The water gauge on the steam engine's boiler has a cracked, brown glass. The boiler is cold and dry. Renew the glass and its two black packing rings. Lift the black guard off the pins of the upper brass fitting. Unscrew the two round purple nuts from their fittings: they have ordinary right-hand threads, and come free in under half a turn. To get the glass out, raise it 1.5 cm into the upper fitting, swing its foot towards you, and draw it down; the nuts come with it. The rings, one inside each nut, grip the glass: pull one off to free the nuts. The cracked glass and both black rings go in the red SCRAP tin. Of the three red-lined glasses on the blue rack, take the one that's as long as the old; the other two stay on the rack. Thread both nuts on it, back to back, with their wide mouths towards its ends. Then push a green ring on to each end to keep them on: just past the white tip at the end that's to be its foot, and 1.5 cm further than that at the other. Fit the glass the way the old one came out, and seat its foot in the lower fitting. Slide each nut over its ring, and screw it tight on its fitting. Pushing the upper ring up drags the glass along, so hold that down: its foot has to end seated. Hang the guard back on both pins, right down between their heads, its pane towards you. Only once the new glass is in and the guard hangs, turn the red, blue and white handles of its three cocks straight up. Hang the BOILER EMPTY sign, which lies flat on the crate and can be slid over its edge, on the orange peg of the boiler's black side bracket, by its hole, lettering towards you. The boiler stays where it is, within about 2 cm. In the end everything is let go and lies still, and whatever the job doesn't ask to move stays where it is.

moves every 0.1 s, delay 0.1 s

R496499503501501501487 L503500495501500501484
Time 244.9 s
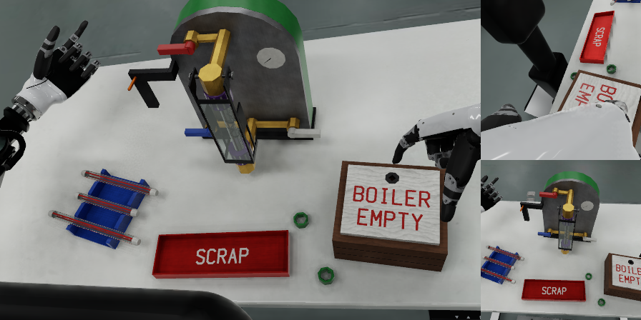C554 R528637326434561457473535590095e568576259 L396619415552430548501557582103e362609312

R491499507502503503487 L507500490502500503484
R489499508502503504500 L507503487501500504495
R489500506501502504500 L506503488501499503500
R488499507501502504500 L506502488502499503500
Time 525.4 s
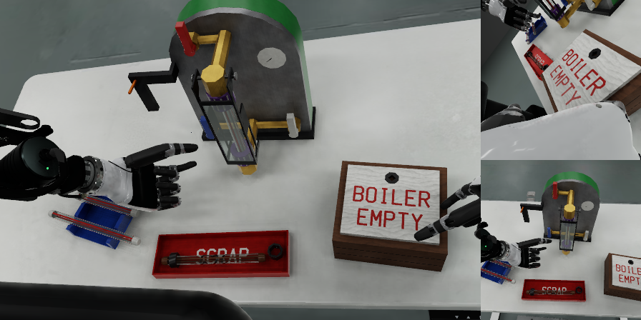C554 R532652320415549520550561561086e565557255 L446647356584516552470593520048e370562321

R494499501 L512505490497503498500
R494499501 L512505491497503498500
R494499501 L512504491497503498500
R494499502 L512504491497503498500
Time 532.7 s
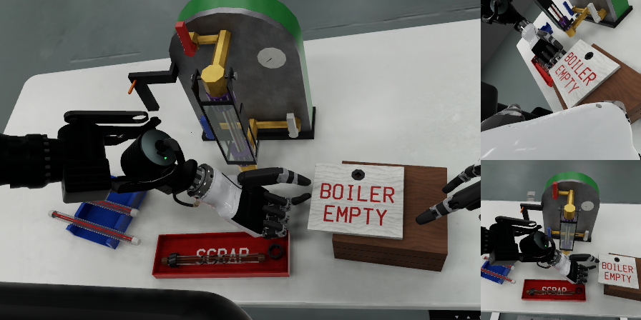C554 R532642321415549519550561561087e566556248 L491659342597507521493600498032e394591325

L511500498500499500500
L507500499
L505500499e500507498
L506500499e501508498
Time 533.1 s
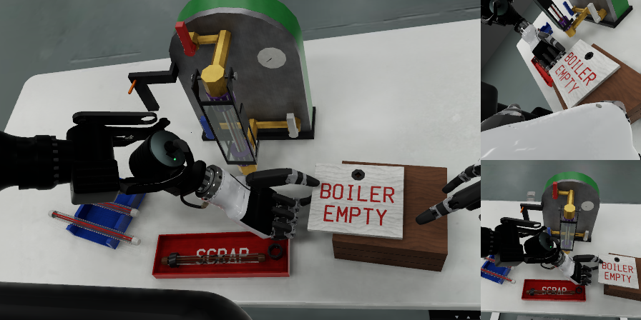C554 R532642321415549519550561561087e566556248 L494659342597507522493600498032e396592324

L507500498
L508500498500499500500
L507500499
L504500499
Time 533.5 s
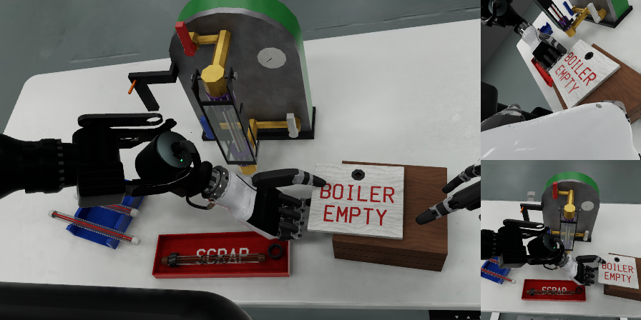C554 R532642321415549519550561561087e566556248 L496659341597507522493600498032e397594324

hold
L500500501500499500470
L500500501500499499470
hold
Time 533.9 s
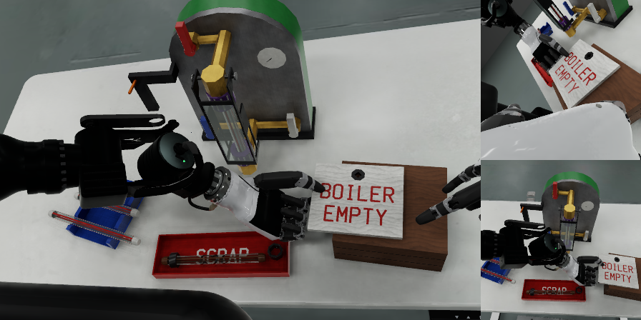C554 R532642321415549519550561561087e566556248 L497659341597507523493600498007e397594324

hold
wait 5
L496492499
L492484498
L494487501
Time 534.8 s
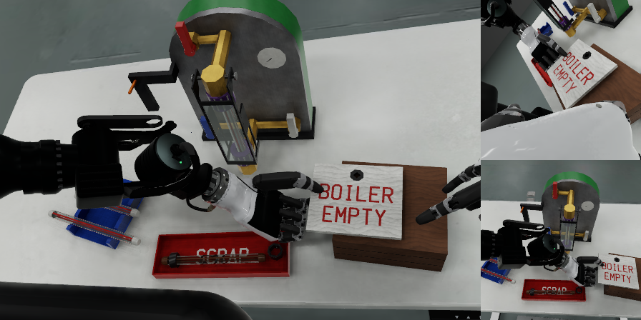C554 R532642321415549519550561561087e566556248 L495656340597507523494600497007e396593324

L498495502
hold
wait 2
L486494497506500500498
L473489493512500499498
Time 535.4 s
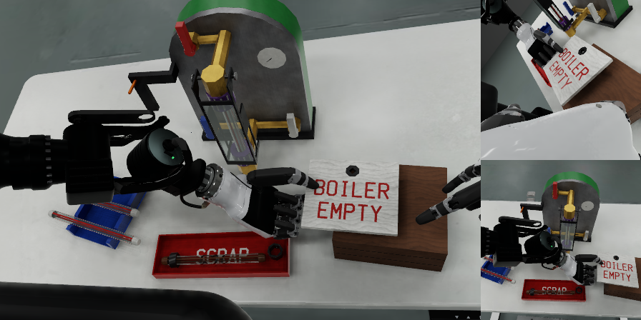C554 R532642321415549519550561561087e566556248 L493654340597505523494600501007e391591325

L469490493512500498498
L467492497512499498498
L464494500512499498498
L466496501511499499498
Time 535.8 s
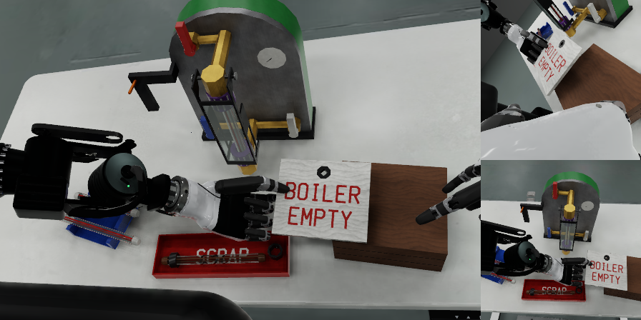C554 R532642321415549519550561561087e566556248 L480650338597497524498598520007e378588324

L466497503511499499498
L464496503512499498498
L465497504512499498498
L465498505511499499498
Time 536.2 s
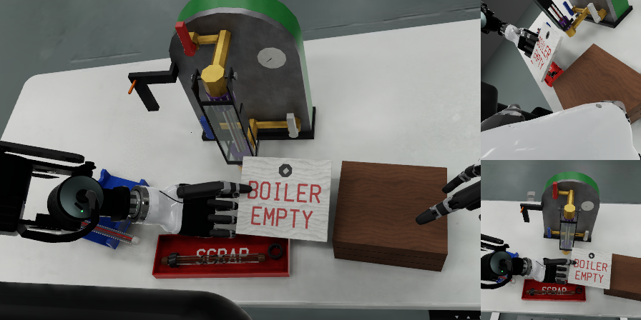C554 R532642321415549519550561561087e566556248 L467647339597490523501593538007e366585321

L463498506512498499498
L465498506511498498498
L466499506511499498498
L464499508512499499498
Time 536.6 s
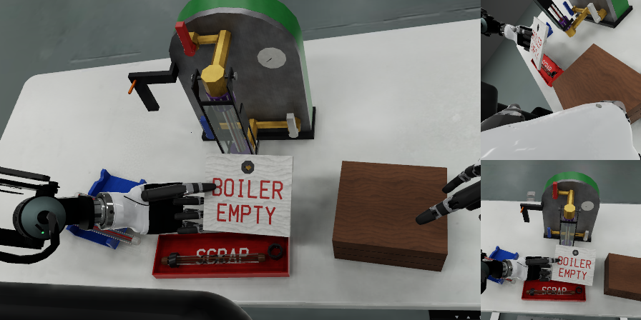C554 R532642321415549519550561561087e566556248 L454646342596483521503584554007e356584317

L466499508511498499498
L466499509511498498498e478503483
L464499510512499498498e479504482
L465501512511498499498
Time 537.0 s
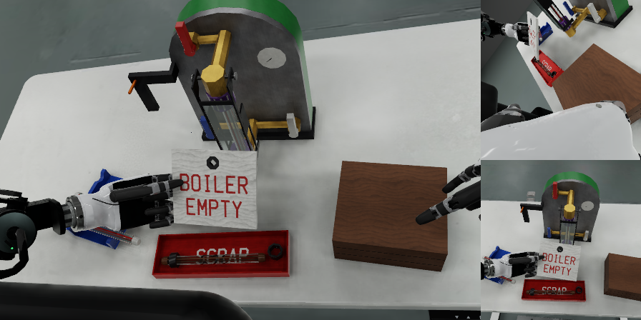C554 R532642321415549519550561561087e566556248 L440644345595475518506573568007e348584311

L466501512512498499498
L465500513513499499498
L467501513511498499498
L468501515511498499498e489511485
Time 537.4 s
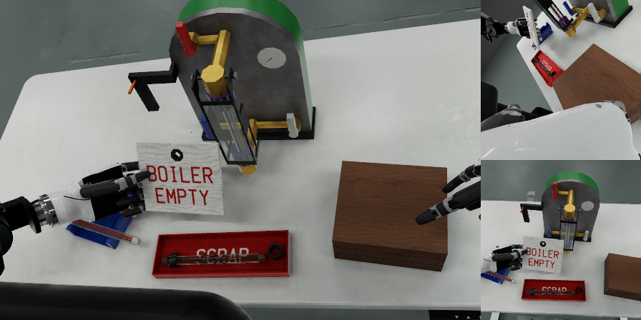C554 R532642321415549519550561561087e566556248 L428643350594470514507559581007e343585306

L468501516512499499498e489515485
L467503516511498499498
L471503519511499499498
L475502522512499499498
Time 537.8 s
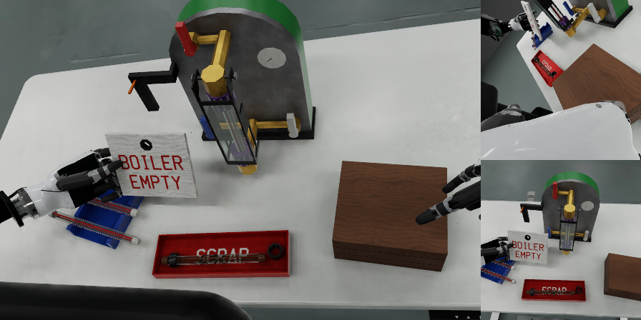C554 R532642321415549519550561561087e566556248 L415642358593465509508543590007e340590302

L479501521511499498498e502521495
L488502511506500499498e499519492
L491506510504499500498
L495504513505500500498
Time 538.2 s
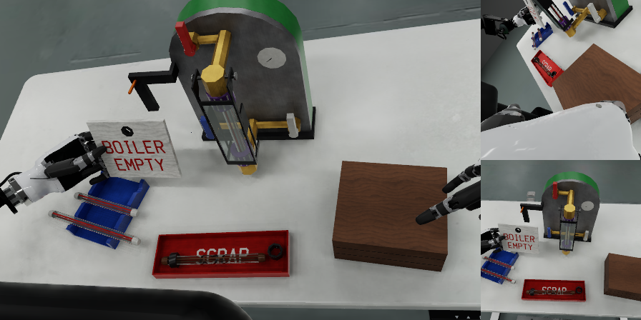C554 R532642321415549519550561561087e566556248 L409642364593462505508532594007e342596301

L497501515505499499498
L498502511504500499498
L498503508503500499498
L498502507502499499498
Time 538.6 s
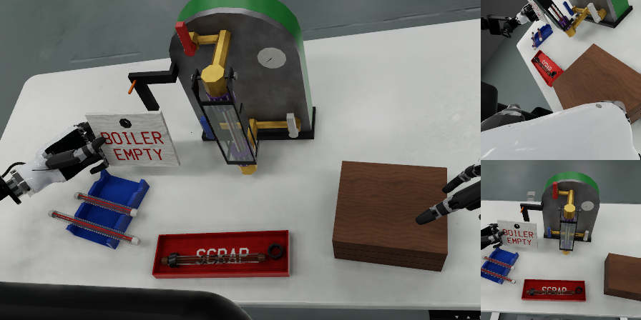C554 R532642321415549519550561561087e566556248 L408642370592461503508525597007e344601302

L499502506502500500498
L498502506503500500498
L498501507e505514496
L499502505501500499498
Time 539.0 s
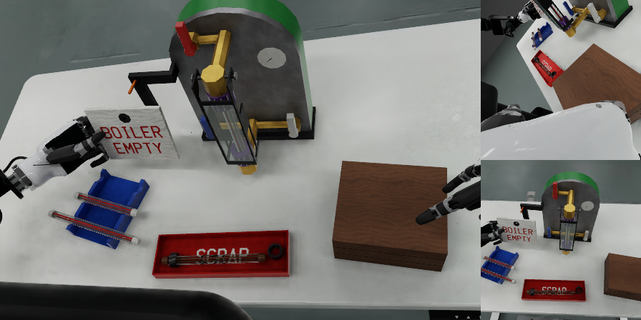C554 R532642321415549519550561561087e566556248 L408641373592460501508521597007e346605302

L499503501
L500502500
hold
hold
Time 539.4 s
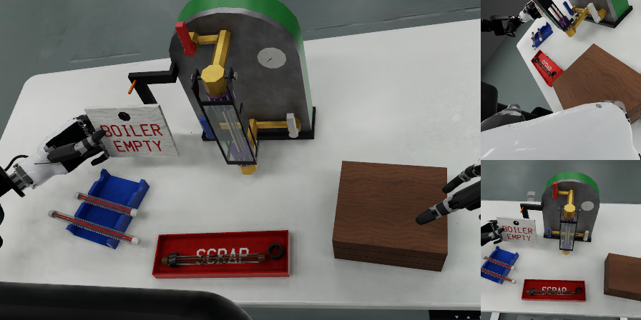C554 R532642321415549519550561561087e566556248 L407642373592460501508521598007e347607301

L501498500
L503496500
L502496500
L502494501e496504492
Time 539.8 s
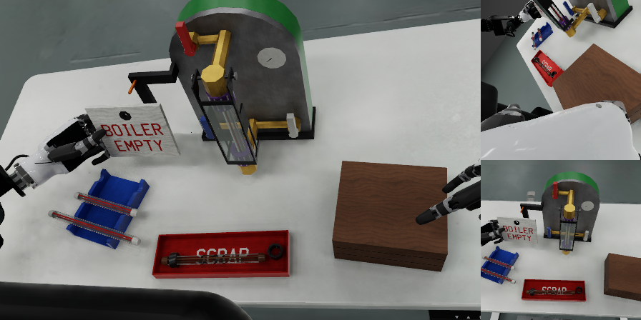C554 R532642321415549519550561561087e566556248 L408641373591460501508521597007e346607300

L502493501e496506490
L501497499
L501498499
L502495500
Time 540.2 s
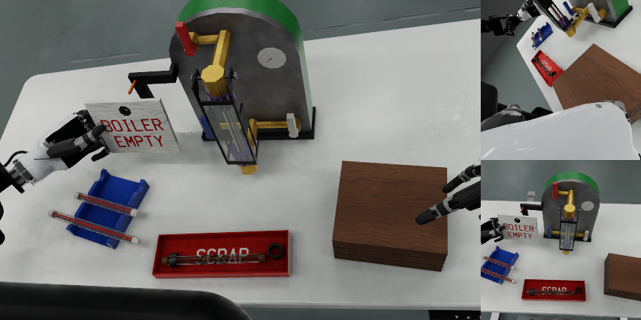C554 R532642321415549519550561561087e566556248 L409639373592460501508521597007e345608298

L502495501
L502495501e499506493
L503494501e499507492
L502497499
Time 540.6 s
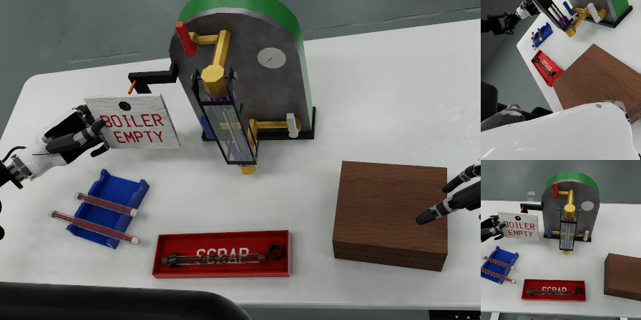C554 R532642321415549519550561561087e566556248 L410636374592460501508520598007e344608297

L503497500
L502495502
L502495501
L502496503500500499498e502505498
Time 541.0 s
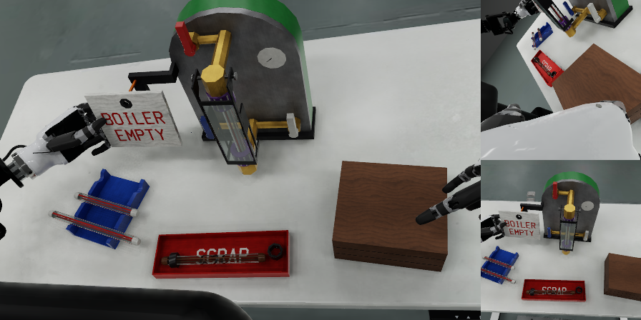C554 R532642321415549519550561561087e566556248 L411634374592460501508521597007e344608296

L502498506e504507500
L502501504
L501501502
L501500503
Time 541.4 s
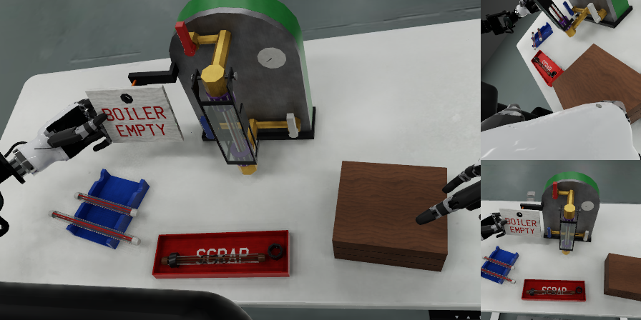C554 R532642321415549519550561561087e566556248 L412634375591459501508521597007e345610297

L501501503
L501501503
L501500503
L501500503
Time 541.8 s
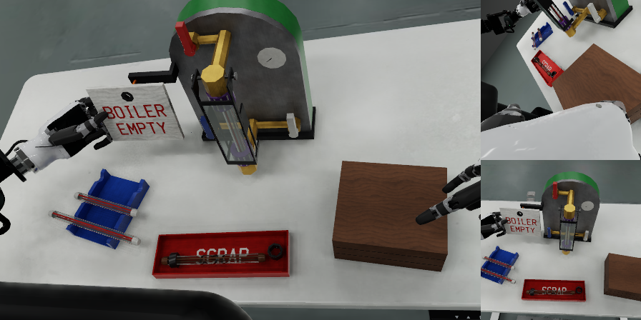C554 R532642321415549519550561561087e566556248 L412634376591459501508521597007e346610297

L501501504
L501501505e505506500
L501502506e506507501
L501503506
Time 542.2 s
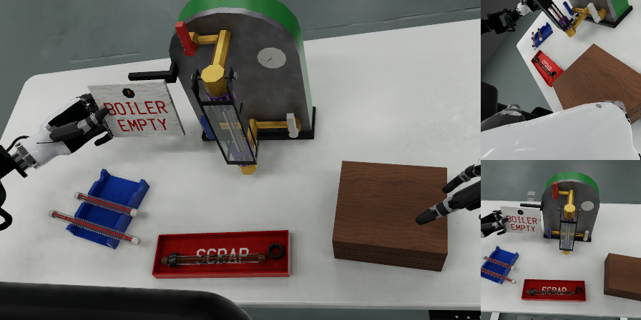C554 R532642321415549519550561561087e566556248 L412634378591459501508521598007e348611298

L501502505
L501501506
L501502506
L501502505
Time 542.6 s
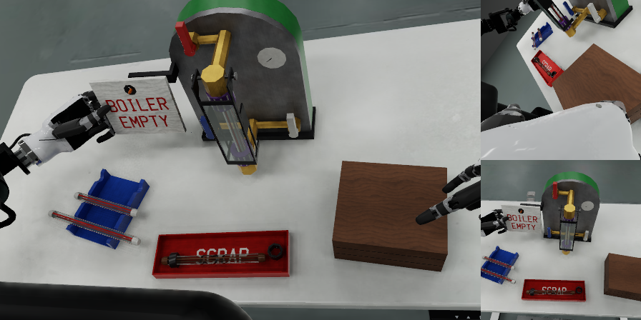C554 R532642321415549519550561561087e566556248 L413634381591459501508521597007e349612299

L501501502
hold
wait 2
L500502502504500500498
L500502504508500499498
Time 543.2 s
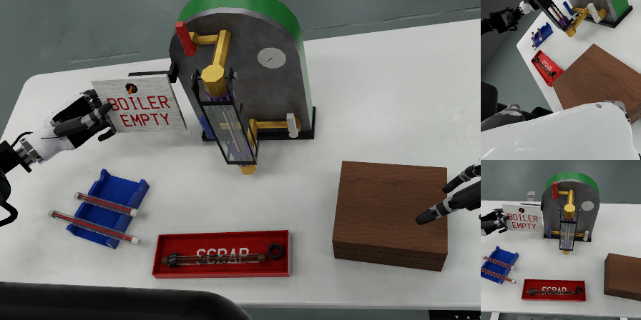C554 R532642321415549519550561561087e566556248 L413635381591459500508518598007e352613301

L501503505510500499498
L501504505510500499498
L501504504505499499498
L501503502
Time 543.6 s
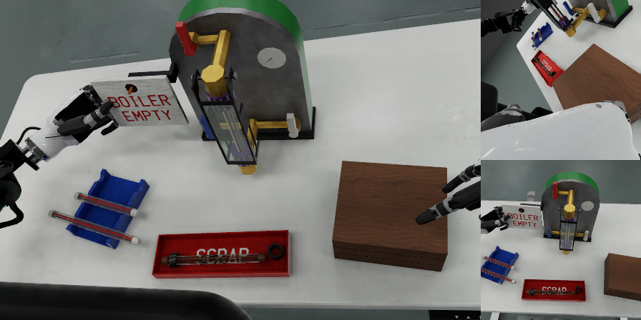C554 R532642321415549519550561561087e566556248 L413635383590457494509505599007e358615304

L499502500500500501533
L499502500500500501533
L499501500500500500518
L500500500500500500505
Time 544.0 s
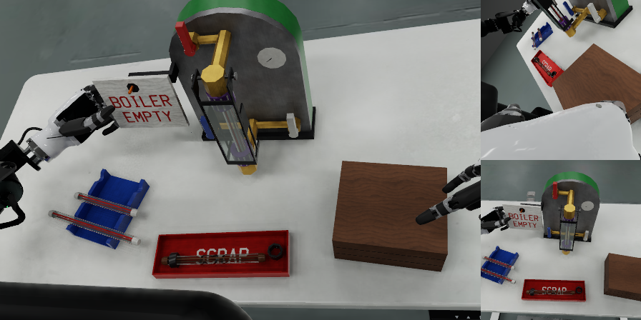C554 R532642321415549519550561561087e566556248 L413636383590457495508506599028e358615305

hold
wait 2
L487501502500497500500
L476501503500494500500
L480501502500495500500
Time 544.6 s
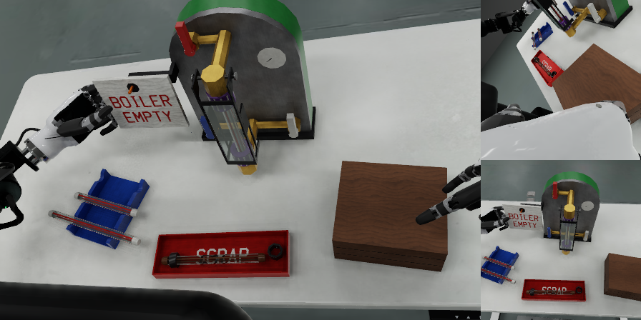C554 R532642321415549519550561561087e566556248 L409636384590457498505505600028e357616303

L484500499500495500500e491506486
L484499498500494500500e489508482
L482502497499494500500
L486503497499496500500
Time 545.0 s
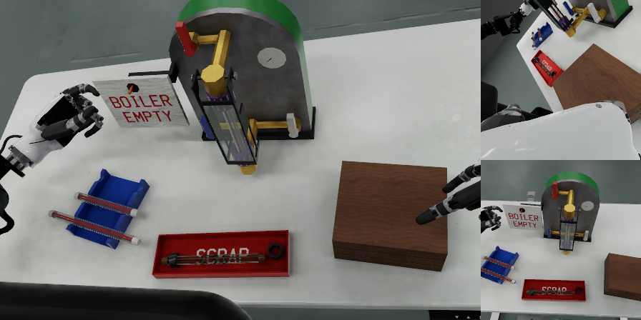C554 R532642321415549519550561561087e566556248 L403635384590457505497506600028e353617299

L488501498500496500500
L490500499500496500500
L492501499
L492501499500498500500e500507491
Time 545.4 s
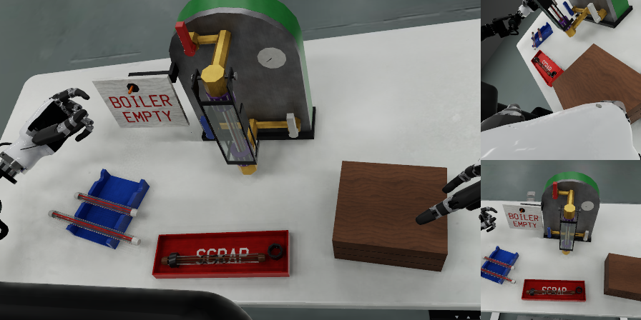C554 R532642321415549519550561561087e566556248 L399636383590457509493506600028e351618295

L492500499500497500500e500508489
L493502498499497499500
L497502498
hold
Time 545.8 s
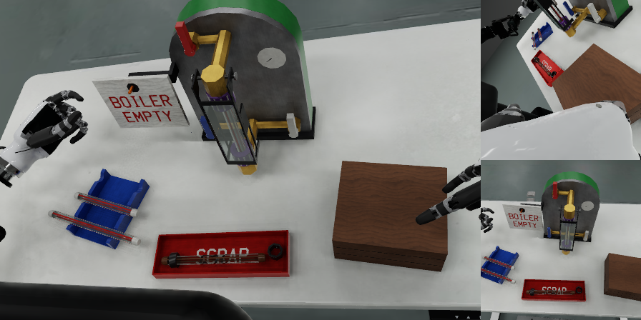C554 R532642321415549519550561561087e566556248 L396636383590457512490506599028e350619293

hold
hold
hold
hold
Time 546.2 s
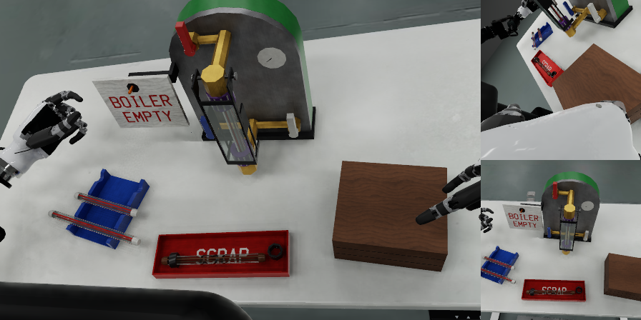C554 R532642321415549519550561561087e566556248 L396636383590457512489506599028e350619293

hold
hold
hold
hold
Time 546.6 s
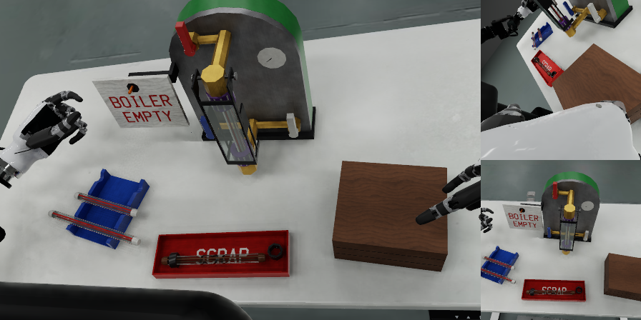C554 R532642321415549519550561561087e566556248 L396636383590457512489506599028e350619293

hold
hold
hold
hold
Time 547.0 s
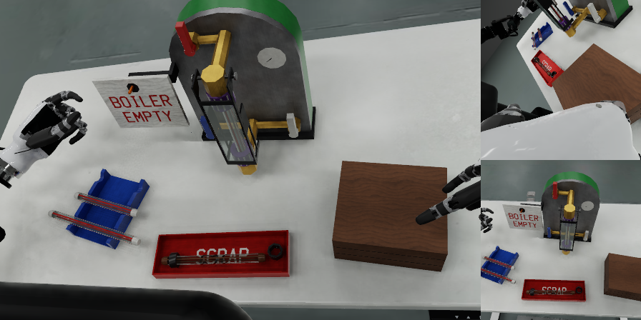C554 R532642321415549519550561561087e566556248 L396636383590457512489506599029e350619293

done
